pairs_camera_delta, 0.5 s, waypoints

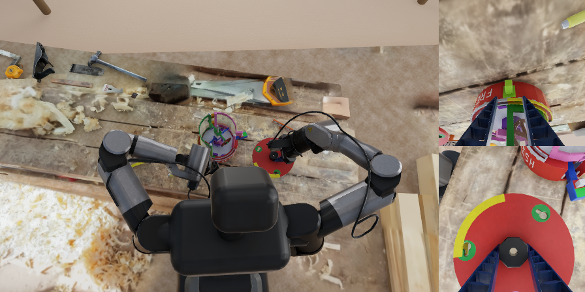R 240 43 1242, -46 36 81, -15 -93 34, 37. L -52 69 1232, 9 7 99, -91 -40 11, 35. Camera 1271, 1 -30 -95

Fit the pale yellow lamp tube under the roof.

R: position x=+0 y=+0 z=+0 rotation rx=+0.1 ry=+0.0 rz=+0.0 grip=-37 | L: position x=-72 y=+14 z=+7 rotation rx=-4.9 ry=-0.7 rz=+31.8 grip=+1
